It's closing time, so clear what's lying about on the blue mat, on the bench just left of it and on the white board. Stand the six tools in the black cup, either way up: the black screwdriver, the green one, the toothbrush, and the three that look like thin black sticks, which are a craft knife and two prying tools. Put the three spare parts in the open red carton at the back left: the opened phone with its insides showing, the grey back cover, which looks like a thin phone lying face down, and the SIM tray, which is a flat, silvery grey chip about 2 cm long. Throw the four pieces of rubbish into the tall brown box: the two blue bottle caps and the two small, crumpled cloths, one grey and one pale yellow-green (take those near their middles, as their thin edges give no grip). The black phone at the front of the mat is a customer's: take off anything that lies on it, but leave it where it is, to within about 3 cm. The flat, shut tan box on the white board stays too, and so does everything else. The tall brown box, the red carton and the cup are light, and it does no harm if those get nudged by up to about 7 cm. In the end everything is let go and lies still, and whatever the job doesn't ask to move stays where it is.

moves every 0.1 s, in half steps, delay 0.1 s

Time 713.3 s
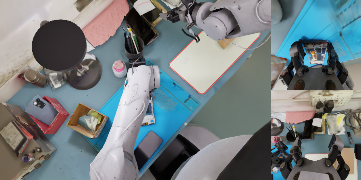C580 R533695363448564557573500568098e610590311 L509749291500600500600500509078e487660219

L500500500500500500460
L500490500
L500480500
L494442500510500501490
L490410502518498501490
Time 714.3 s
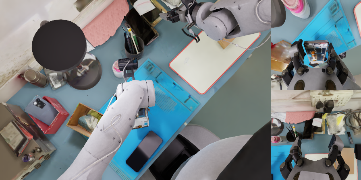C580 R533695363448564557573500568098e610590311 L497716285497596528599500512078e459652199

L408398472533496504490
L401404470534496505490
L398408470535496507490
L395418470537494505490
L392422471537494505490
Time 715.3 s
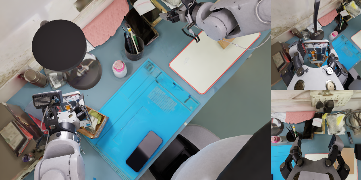C580 R533695363448564557573500568098e610590311 L443674273484553583598500519078e447641143

L364464479551492511490
L372492482548490511490
L381516488547490512490
L425550494530494507490
L463574498510496501490
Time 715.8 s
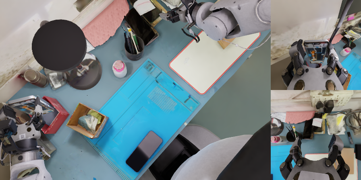C580 R533695363448564557573500568098e610590311 L413674270475511596597500525077e452645136

L492572503501496499490
L496566501499492499490e514542514
L500562500496490499490e516540510
L497558500494486497490
L497552500494482497490
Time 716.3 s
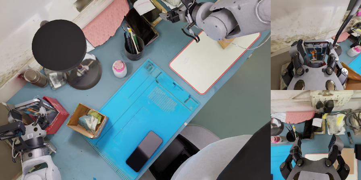C580 R533695363448564557573500568098e610590311 L412689270467514594594500533077e454653139

L500550500494480497490
L503550500493478496490
L504546501493476496490
L504540501494474494490
L504538501494472494490
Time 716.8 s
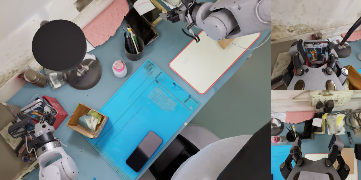C580 R533695363448564557573500568098e610590311 L410702269445522581583500556077e457660144

L506524503496480496490
L507514504497490497490
L501504501499496499521
L503500503500500500521e507510501
L501496501500500500517e507508498
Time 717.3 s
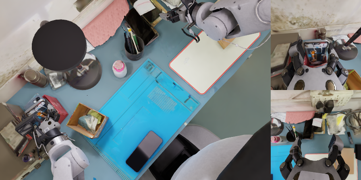C580 R533695363448564557573500568098e610590311 L410705269440524576578501562093e459664146

hold
hold
hold
hold
L506492494
L511486486
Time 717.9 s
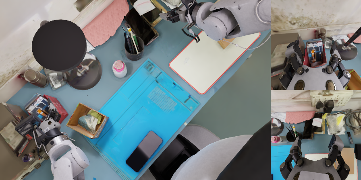C580 R533695363448564557573500568098e610590311 L411704269440524576578500562096e459662144

L529476459494502494500
L544466434487506490500
L538462426473514482500
L527468423461520474500
L512462433456516474500
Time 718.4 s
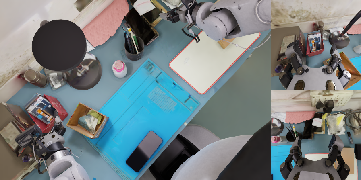C580 R533695363448564557573500568098e610590311 L420699254452547574584498555096e456649133

L503464442453512474500
L509466436453510474500
L510468421452508475500e494456489
L521476409464506482500
L524484403479502490500
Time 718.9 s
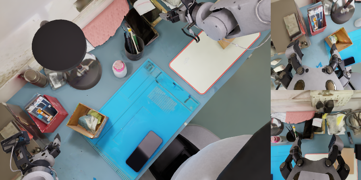C580 R533695363448564557573500568098e610590311 L426693232475584548588499547096e454629125

L523502419486500495500
L515504447493500499500
L508504474
L503504489
hold
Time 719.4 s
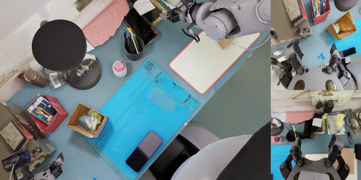C580 R533695363448564557573500568098e610590311 L428693223476586544588500548096e457618119

hold
hold
hold
hold
hold
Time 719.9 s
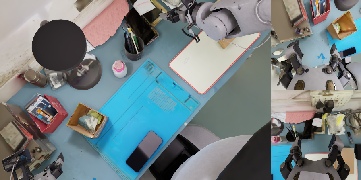C580 R533695363448564557573500568098e610590311 L429693223476586544588500547096e457618119

hold
hold
hold
hold
hold
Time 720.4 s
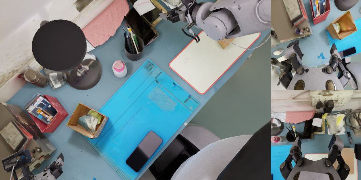C580 R533695363448564557573500568098e610590311 L429693222476587544588500547096e457618119

hold
hold
hold
hold
hold
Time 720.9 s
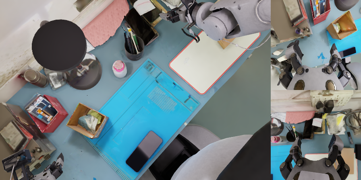C580 R533695363448564557573500568098e610590311 L429693222476587544588500547096e457618119

done
